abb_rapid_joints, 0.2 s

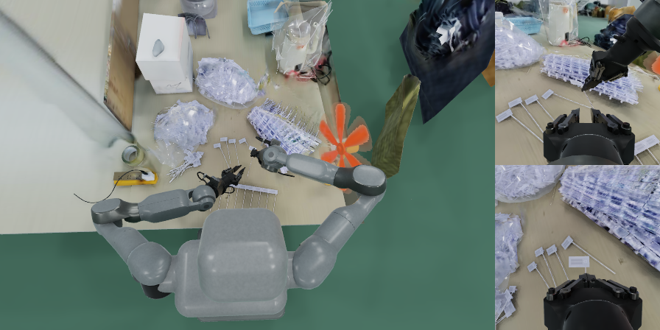R joints 27 43 -82 104 153 2 44, 542 -97 93, 43 25 -87, -25 -89 -38, 1. L joints 8 -44 62 -116 -75 10 -37, 464 -37 118, 66 -56 -50, -58 -80 12, 23. Camera 9 -39 1346, 36 -2 -93, -3 -100 1
T_ROB_R: MoveAbsJ [26.9,42.7,-81.6,103.5,153.4,2.1,43.6], vmax, fine, tool0;
T_ROB_R: g_MoveTo 0.9;
T_ROB_L: MoveAbsJ [8.2,-44.0,61.8,-115.7,-75.2,10.1,-36.7], vmax, fine, tool0;
T_ROB_L: g_MoveTo 22.9;

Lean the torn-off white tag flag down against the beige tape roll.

T_ROB_R: MoveAbsJ [24.2,43.6,-78.7,102.0,153.0,1.6,43.5], vmax, fine, tool0;
T_ROB_R: g_MoveTo 0.0;
T_ROB_L: MoveAbsJ [11.3,-44.7,59.1,-116.7,-75.8,8.0,-42.0], vmax, fine, tool0;
T_ROB_L: g_MoveTo 22.4;
